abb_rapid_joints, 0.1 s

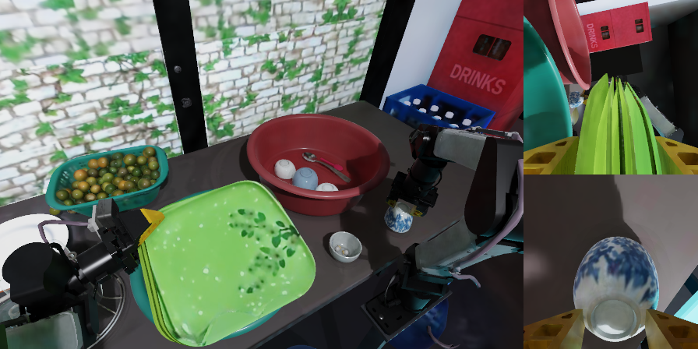R joints -41 73 46 -55 2 22, 166 -457 84, 10 -11 -99, -89 -46 -3, 38. L joints -5 85 26 71 73 -92, 283 128 238, 21 -98 6, -17 2 99, 47. Camera -87 117 651, 65 -36 -67, -48 -88 0
T_ROB_R: MoveAbsJ [-40.7,72.5,45.6,-54.8,1.7,22.5], vmax, fine, tool0;
T_ROB_R: g_MoveTo 38.1;
T_ROB_L: MoveAbsJ [-4.5,85.3,26.4,70.8,72.9,-92.4], vmax, fine, tool0;
T_ROB_L: g_MoveTo 46.5;

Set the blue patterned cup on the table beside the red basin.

T_ROB_R: MoveAbsJ [-40.9,74.4,43.1,-54.1,2.6,22.2], vmax, fine, tool0;
T_ROB_R: g_MoveTo 0.0;
T_ROB_L: g_MoveTo 2.0;
